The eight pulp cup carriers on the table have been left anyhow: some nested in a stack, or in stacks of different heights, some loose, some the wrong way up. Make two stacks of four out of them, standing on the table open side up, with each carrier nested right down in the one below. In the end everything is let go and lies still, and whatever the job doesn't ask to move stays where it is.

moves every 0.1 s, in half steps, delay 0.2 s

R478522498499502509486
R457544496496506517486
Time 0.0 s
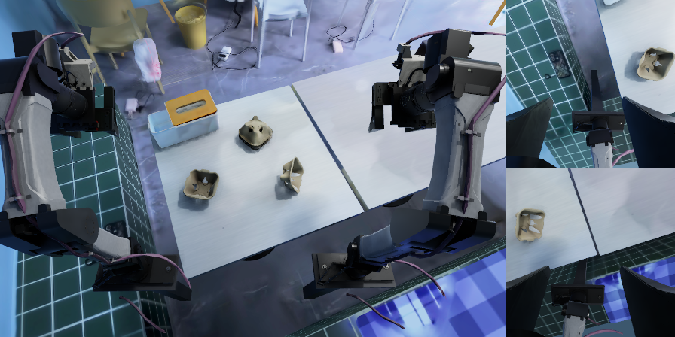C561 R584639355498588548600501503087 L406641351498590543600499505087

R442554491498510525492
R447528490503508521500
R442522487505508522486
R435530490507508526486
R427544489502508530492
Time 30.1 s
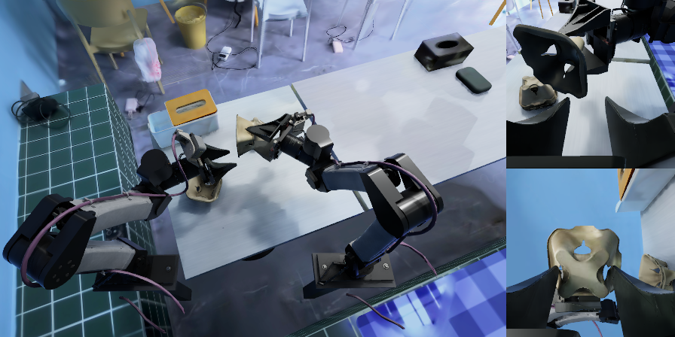C561 R498664368417503556501600497066 L488667351589495545545497411042

L518470524506496494500
L518468521506496494500
L521470523506496494500
L520470525504496493500
L520472525504498493500
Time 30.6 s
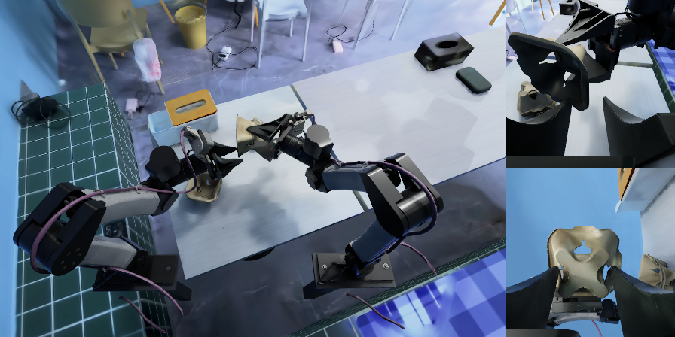C561 R498664368417503556501600497066 L492666353589494545545497411039

L519472522504498493500
L514472519506498494500
L509470515506498494500
L507470514506498494500
L506470513506498494500
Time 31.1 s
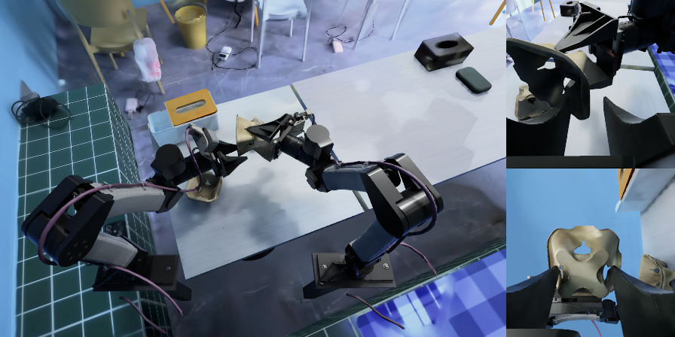C561 R498664368417503556501600497066 L494666355589493546546496411039

L506472513505498496500
L506472513505498496500
L505480510
L502490504
hold
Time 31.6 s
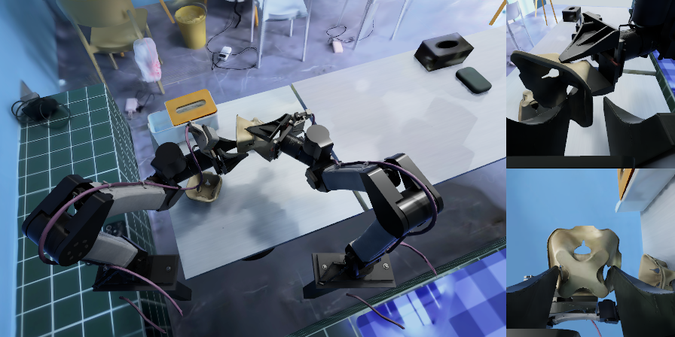C561 R498664368417503556501600497066 L495663356588490547547497412039

hold
hold
hold
L500498500500500500461
L500498500500500500461
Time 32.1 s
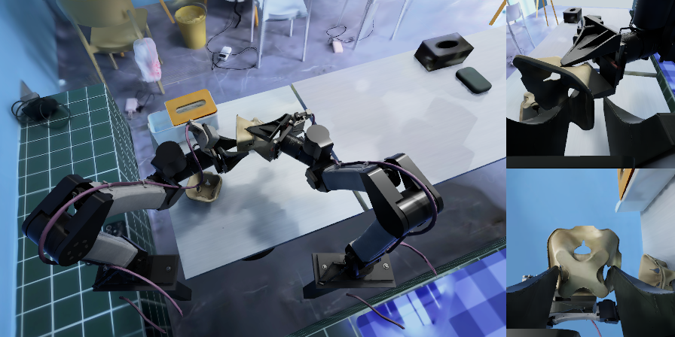C561 R498664368417503556501600497065 L495663357588490547547497412039

L500498500501500498482
hold
hold
hold
R500498500500500500522
R500498500502500501522
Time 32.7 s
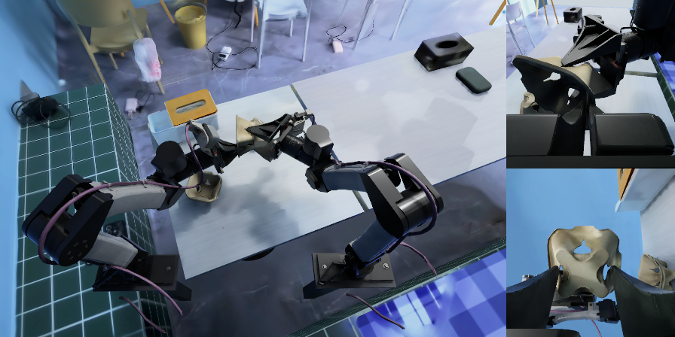C561 R498664367417503556501600497065 L495663357588490547547497412002

R500500500500500500517
L501506498
L500506500
L500506500
R525498502 L474510495500502507499
R550498503 L449512494500502512499
R555502514506494487500 L443516482502504527499
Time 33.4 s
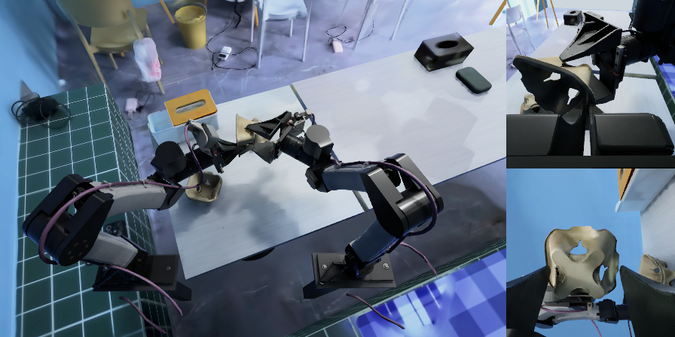C561 R498664367417503556501600497086 L495662357588489547547497412002

R546506520511486476500 L447516471509508539499
R520504525520478468500 L462514464517512544499
R499486528532472466500 L468504472525514547499
R489484531536470462500 L471492482529514547499
R488494533536472462500 L471482489533514545499
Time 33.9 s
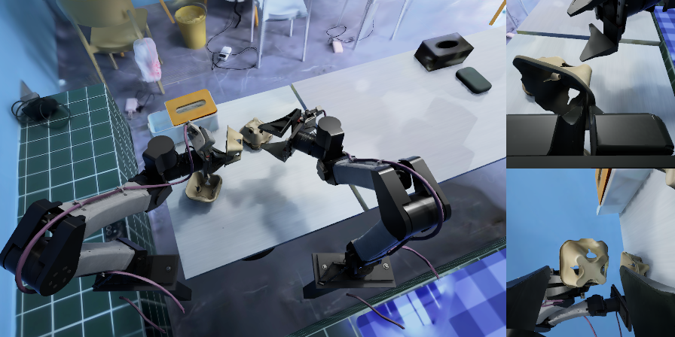C561 R507668372416517552517598495086 L485672351588519544545499411002

R491504540536472459500 L470484491533514545499
R492514542533474459500 L469490492532512547499
R493514545533474459500 L469492497531510548499
R493512548535474461500 L472492496531512548499
R492512550535474461500 L471494498529510547499
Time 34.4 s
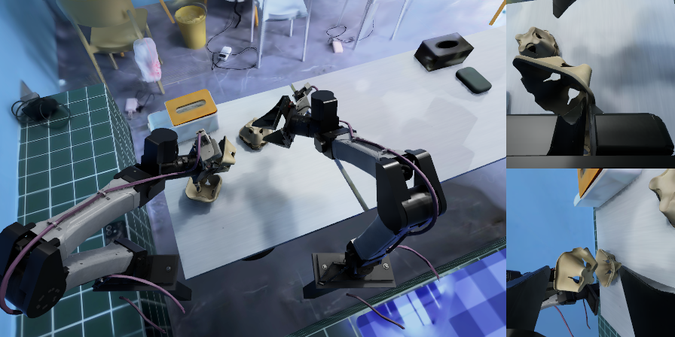C561 R506670377416535541543589512086 L479677346581545538534516407002

R491514551536474459500 L469496497528510549499
R490518553534476458500 L466498497525510549499
R491522556532476457500 L465498499525508549499
R487524554532476457500 L465500499523508550499
R486526555532476457500 L463506498520508551499
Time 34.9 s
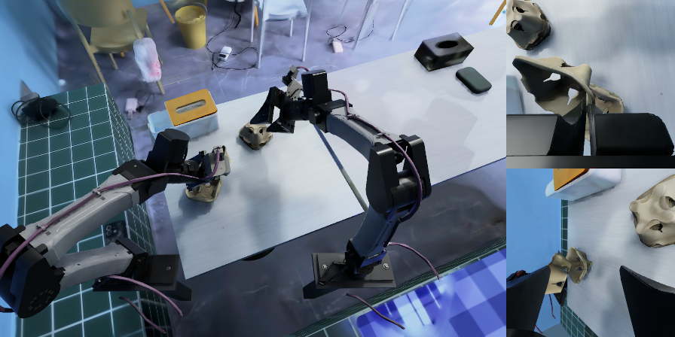C561 R506672384422552533561573531086 L473681342565568535518532407002

R489526555531478456500 L462510500519506552499
R489528555531478456500 L461514499516506553499
R491530556529478455500 L459514497516506553499
R491532556527478453500 L461512499516506553499
R492534557527478453500 L462510497516506553499
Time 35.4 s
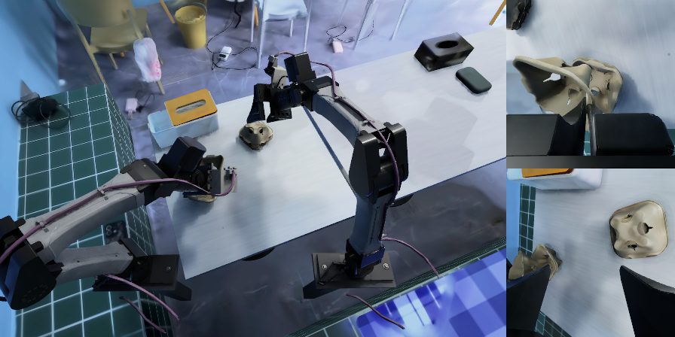C561 R504675391433568530572548550086 L467685337541584536499540408002

R493536555527478453500 L460510496516504553499
R494538553526480455500 L469502504512502536499
R494542553525480454500 L481492511511500519499
R496536540517486466500 L489486514509498508499
R497540531513490475500 L495488508507500504499
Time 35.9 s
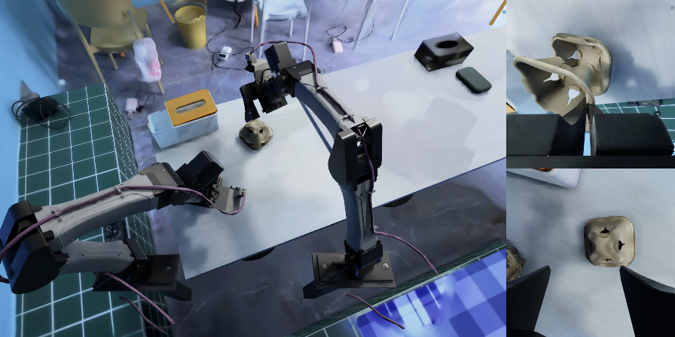C561 R503678398448580531573522564086 L462689335519591538484541410002

R500538522509494482500 L497490505
R498538518507496485500 L498492503
R495540516505496489500 L496494502
R491542513502496489500 L497496501
R494546510499496490500
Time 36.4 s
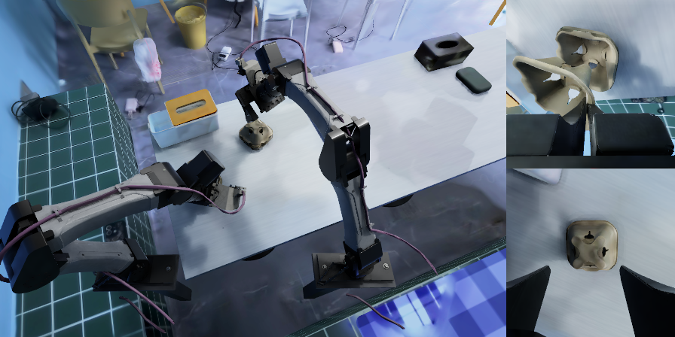C561 R503682403457583536571506570086 L461688336516590541483543411002

R492550509499496490500
R492542509501498491500
R491536506500498493500
R493534503497500493500
R494536501496500495500
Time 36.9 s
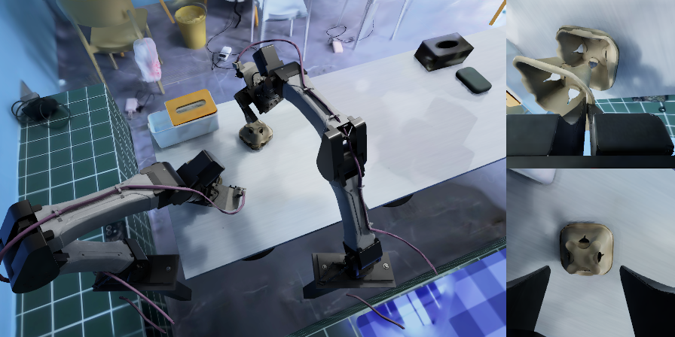C561 R503684404459584536570503572086 L461688336516590541482543411002

R494534501496500495500
R493534500496500495500
R494530498495500497500
R496518500
R499504502
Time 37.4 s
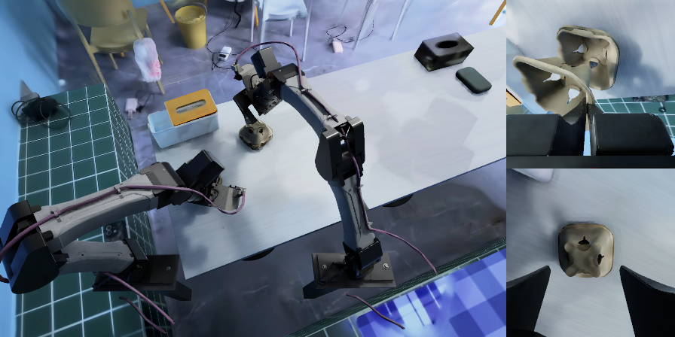C561 R503688404461585535569502572086 L461687336516590541483543412002

R499496502
R499494502
R499494502
R499494502
R499494502
R499496502
R501496503
R501496503
R499496502
R499522497507502500500 L502520501
R500546493510504499500 L503536502502502501499
R509546475 L500540500
R509526475 L489556491495504508499
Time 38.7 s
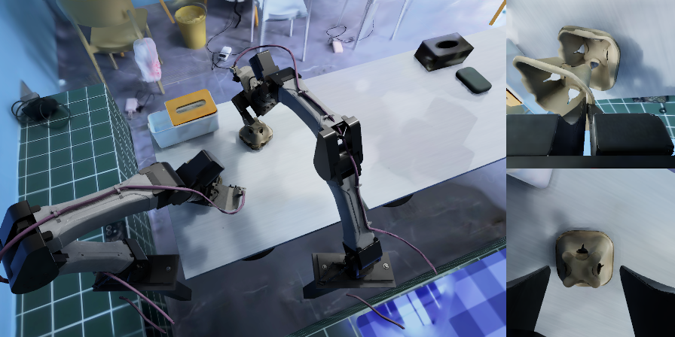C561 R501695406460583538570500572086 L462687337519588543484546413002

R504500490506500502500 L488560492496504510499
R504498493507500504500 L489560491496504510499
R506494490 L486558489492502512499
R506482490 L486554489494502510499
R504470493 L488550492496502510499
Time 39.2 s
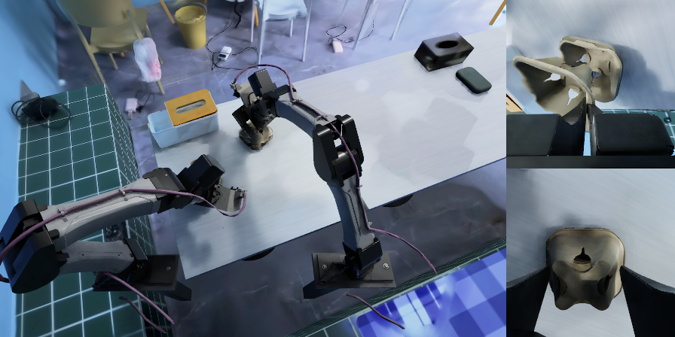C561 R502705404462585537570500571086 L463692338520588544483547413002

R503466495 L485550490495502511499
R503466495 L485550490495502511499
R503466495 L485550490495502511499
R503466495 L486550489495502511499
R502470497 L486546489495502511499
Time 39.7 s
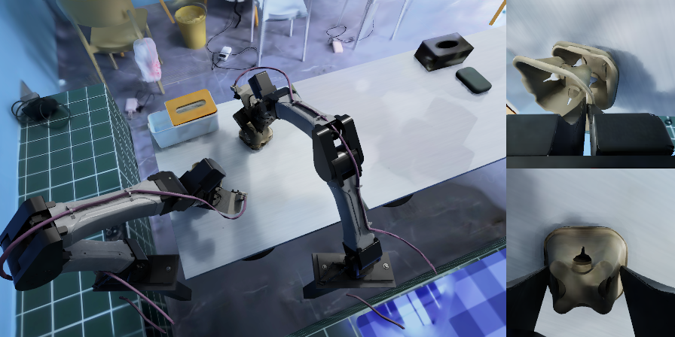C561 R502706403463585537570500571086 L463696338520588544482547414002

R502480497 L483540489494502510499
R502496497 L483534489495502508499
R502508497 L485532490495500508499
R501508498 L485530490495500508499
R500506500 L485530490495500508499
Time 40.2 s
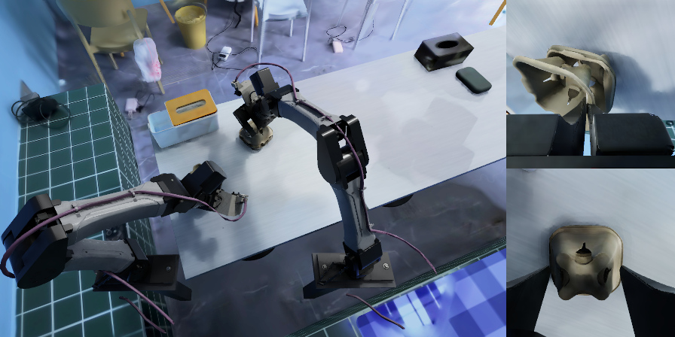C561 R503701403461583539570499571086 L463698338519588544481547414002

R500506500 L487526491496500507499
R500504500 L492516495
R500506500 L496506500
R500504500
R500504500
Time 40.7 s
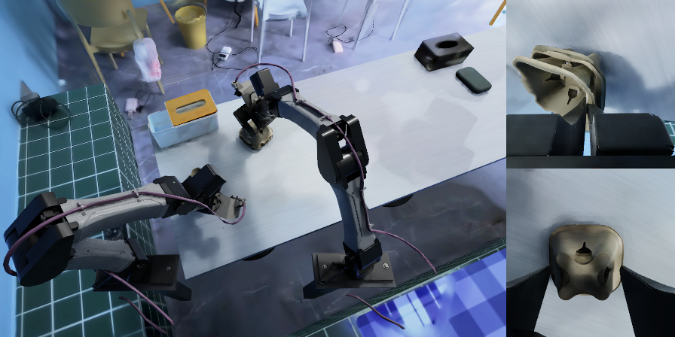C561 R503701403461583539570499571086 L461702336517589542479544413002

R500504500
R500504500
R500504500
R500504500
R500504500498500499463 L500500500500500500515
R500504500498500499463 L500500500500500500515
R500504500500500500479 L500500500500500500511
R500504500500500500484
R500504500498500499484
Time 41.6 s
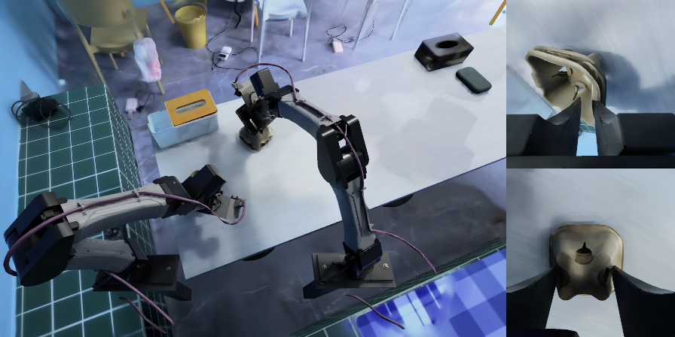C561 R503701403461583539570499571066 L461702336517589542479545413016

R500504500498500499484
R498490503 L498478489
R496478507 L492454479
R492452512 L493424477501500498511
R491436513 L509394489508498488511
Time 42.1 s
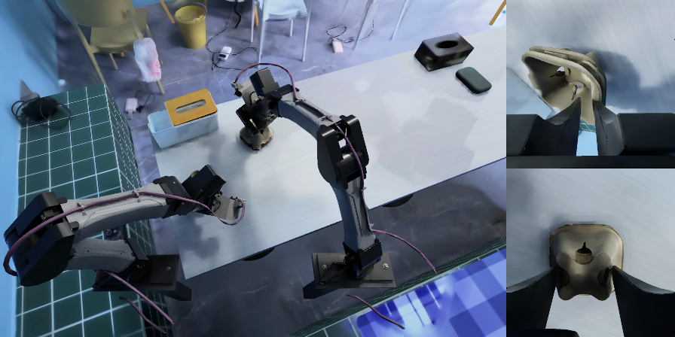C561 R503700402462584538570499571066 L459702335514591540477542412016

R493426503500504512490 L526392507508494472516
R493426496495510523490 L530404512507492459509
R498440477487514532490 L530426512500492452508
R493430470486516544490 L530440509495494449500
R499426464487518551490 L536448511494496446500
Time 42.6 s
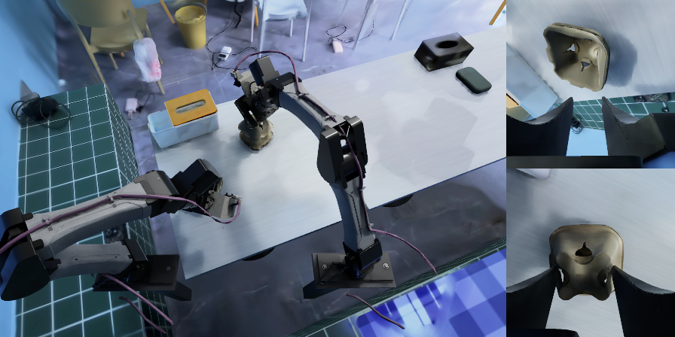C561 R501691401460584536572505569066 L459687333521588542482546413036

R503430459484518554490 L541450510494498442500
R501440453480518554490 L541454507493498444500
R499450450477516554490 L537462502491500444500
R497452448475516553490 L533472497488500445506
R498450447475516553490 L530478493487502446506
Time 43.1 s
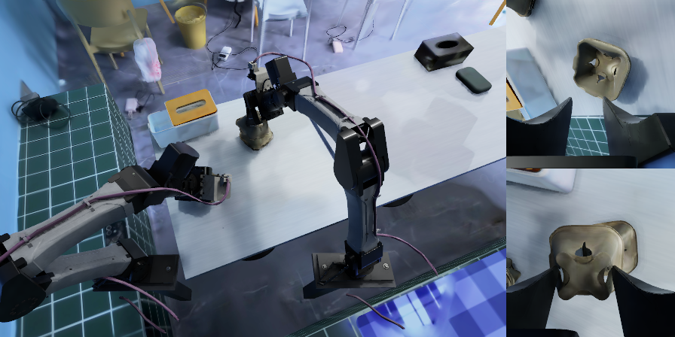C561 R502684397443573537576529558066 L463680338543579543500548412038

R500448445475516553490 L534476491487502446505
R501446446475516553490 L534474491487502446500
R501448446474516552490 L533474490485502445500
R504450446475514550490 L531474492485502445500
R504454446473514549490 L533472490485504445500
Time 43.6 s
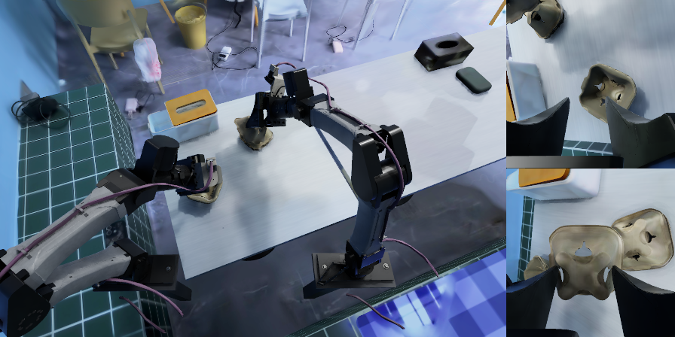C561 R502679389426555539568560542066 L467676342566561544520543412045

R506454447472514551490 L531472489484504447500
R507456448472514551490 L529472488484504447500
R508458446470514550490 L529474488484504447500
R508460446469514549490 L527474487483504449500
R510462447469516549490 L527476487480504449500
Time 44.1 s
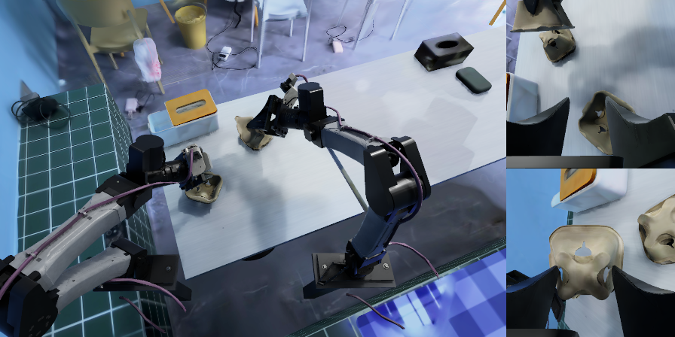C561 R502674382418537543551581529066 L472672345580539545533534412045

R511464450470516547490 L525478490480504449500
R510466452468516546490 L524486492477504450500
R506468454468516546490 L526494493472504454500
R504468457468518546490 L527496496470504455500
R482472462470516543490 L539494506472504458500
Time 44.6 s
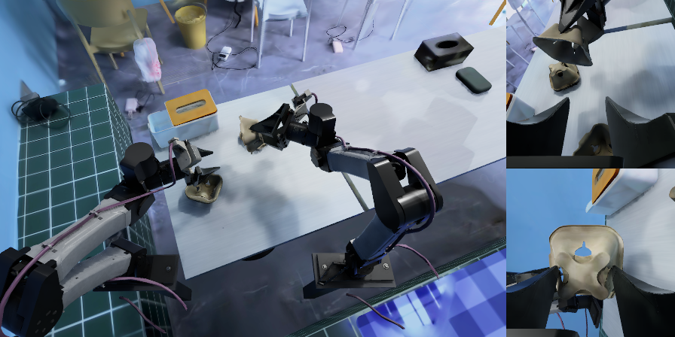C561 R503669374414516549526596514066 L476666348588510546544522413045

R462474466474516538490 L551498513473504461500
R471482482481512526490 L556504517475502477500
R492496497484512514490 L552506519477500488500
R507504507490510505490 L546486525488498492495
R505506503494506501490 L542466531500496493495
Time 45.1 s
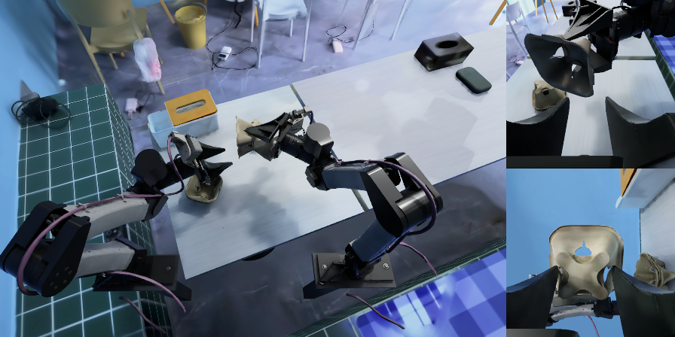C561 R498663367415502553503600501066 L485666350589495545545503411045

R503506499 L537462528504496493500
R502506497 L525468521504498493500
R502506497 L521468518504498493500
R500502496 L523468517504500493500
L525468516504500493500
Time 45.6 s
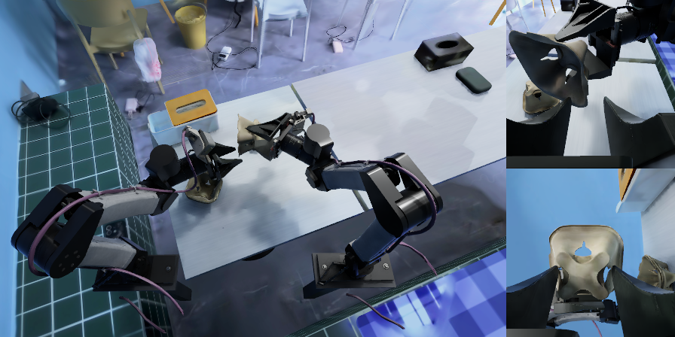C561 R499664368417503556501600497066 L491667354589496546546499411040

R499496497 L525468516504500493500
R499496497 L525468516503500495500
L525468516503500495500
R500496500 L520470513503500495500
R500496500 L513476509
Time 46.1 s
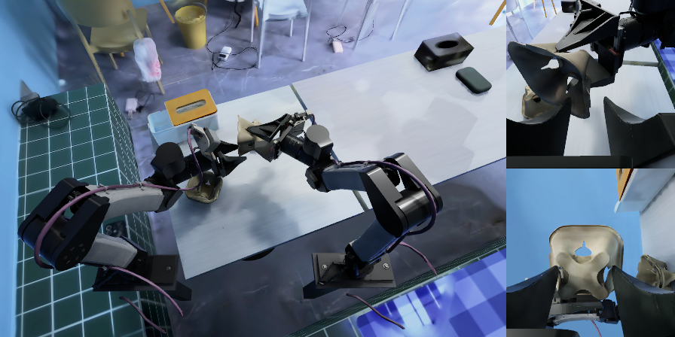C561 R498665368417503556501600496066 L494666355589496546546499411040

R500496500 L510476506
R500496500 L510476506
R500496500 L510476506
R500496500 L510476506
R500496500 L508480505
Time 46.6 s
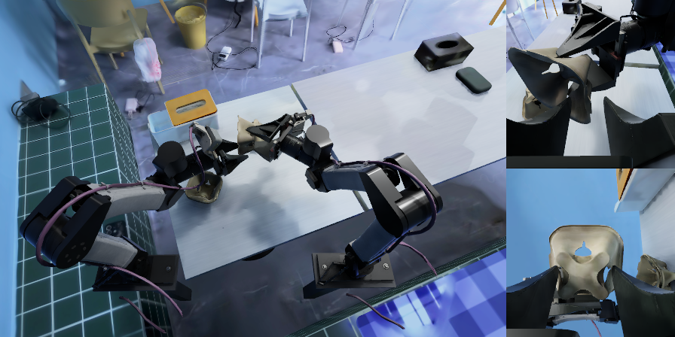C561 R498665368417503556501600496066 L495666356588495547547499412040

R500496500 L506490502
L503496499
hold
hold
hold
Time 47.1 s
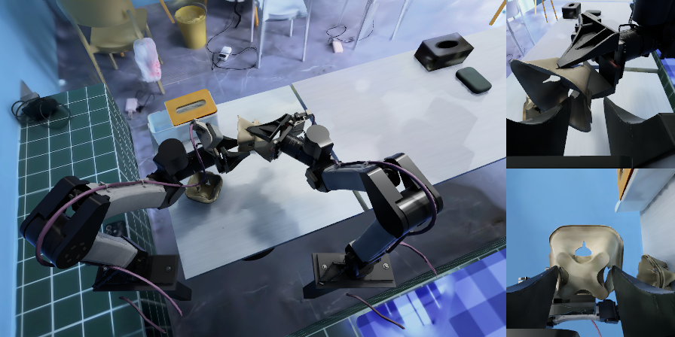C561 R498664368417503556501600497066 L496663357588494546546499411040

L500498500501500498460
L500500500500500500460
L500500500500500500481
hold
hold
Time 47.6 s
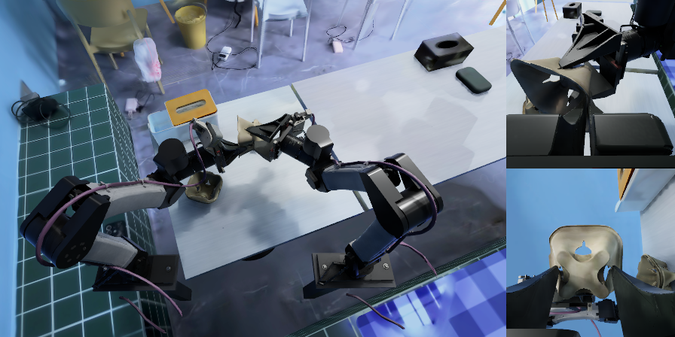C561 R498664367417503556501600497066 L496663357588494547547498412002

hold
R502500501500500500522
R502500501500500500522
R500500500500500500517
hold
